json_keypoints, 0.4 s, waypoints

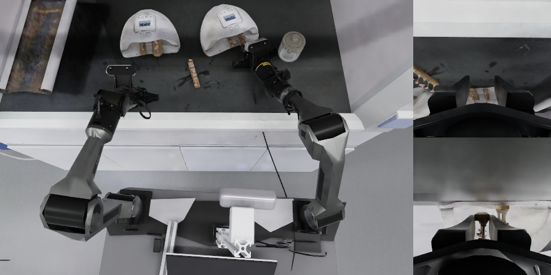R 576 -72 34, 87 36 -34, -38 92 0, 18. L 334 284 96, 53 3 -85, -5 100 0, 39. Camera -44 40 852, 31 2 -95, 5 -100 0
{"right": {"points": [471.9, -115.7, 75.1, 583.4, -90.1, 34.1, 568.8, -54.8, 34.2]}, "left": {"points": [271.2, 280.8, 197.9, 332.7, 313.7, 95.9, 335.8, 254.8, 95.8]}}

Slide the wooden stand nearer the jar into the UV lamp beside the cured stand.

{"right": {"points": [497.0, -104.4, 73.4, 605.6, -71.8, 32.5, 596.6, -50.1, 32.6]}, "left": {"points": [271.5, 280.8, 198.0, 333.0, 314.1, 96.0, 336.2, 254.3, 96.0]}}
